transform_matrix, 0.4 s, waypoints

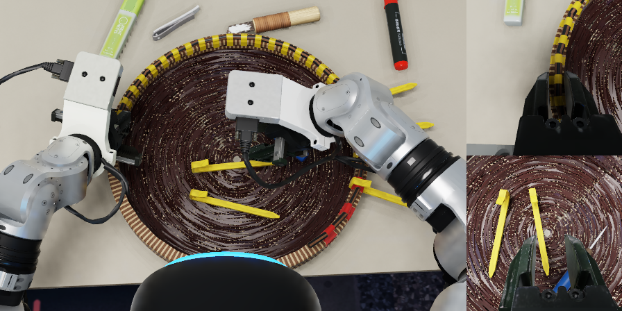R 325 -13 61, 4 66 -75, 100 -6 0, 27. L 366 150 46, 71 -19 -68, -25 -97 0, 14. Camera -2 0 864, 36 1 -93, 1 -100 -1
right matrix: 0.050 0.998 0.041 0.325 0.752 -0.065 0.655 -0.013 0.657 -0.002 -0.754 0.061; gripper: 0.027
left matrix: 0.656 -0.253 0.711 0.366 -0.168 -0.968 -0.188 0.150 0.735 0.004 -0.678 0.046; gripper: 0.014

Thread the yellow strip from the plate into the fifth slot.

right matrix: -0.065 0.996 -0.062 0.318 0.760 0.090 0.644 -0.006 0.647 -0.006 -0.763 0.060; gripper: 0.028
left matrix: 0.656 -0.252 0.711 0.366 -0.168 -0.968 -0.188 0.151 0.735 0.004 -0.678 0.046; gripper: 0.000
